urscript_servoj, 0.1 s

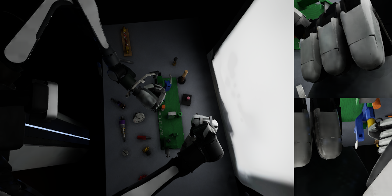R joints -1 -99 118 22 -60 -108, 533 -115 154, -56 -19 -81, -55 -65 53, 90, tips 28 131 69, 31 13 79, 22 72 5, 35 72 -11, 50 70 -24. L joints 44 -68 53 164 33 -20, 466 121 106, 48 19 -85, 35 -94 -2, 0, tips 38 -84 67, 36 -57 68, 19 -71 12, 34 -70 -2, 41 -78 -26. Camera 358 -130 866, 3 29 -96, 99 -11 0
servoj([-0.0212, -1.7317, 2.0578, 0.3760, -1.0484, -1.8921]) # right
rq_move(15) # right
set_thumb([0.028, 0.131, 0.069]) # right
set_index([0.031, 0.013, 0.079]) # right
set_middle([0.022, 0.072, 0.005]) # right
set_ring([0.035, 0.072, -0.011]) # right
set_little([0.050, 0.070, -0.024]) # right
servoj([0.7753, -1.1837, 0.9173, 2.8585, 0.5794, -0.3521]) # left
rq_move(255) # left
set_thumb([0.038, -0.084, 0.067]) # left
set_index([0.036, -0.057, 0.068]) # left
set_middle([0.019, -0.071, 0.012]) # left
set_ring([0.034, -0.070, -0.002]) # left
set_little([0.041, -0.078, -0.026]) # left

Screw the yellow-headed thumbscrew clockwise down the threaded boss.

rq_move(2) # right
set_index([0.031, 0.014, 0.079]) # right
servoj([0.7735, -1.1846, 0.9146, 2.8603, 0.5729, -0.3535]) # left
rq_move(146) # left
set_thumb([0.038, -0.087, 0.068]) # left
set_index([0.036, -0.054, 0.069]) # left
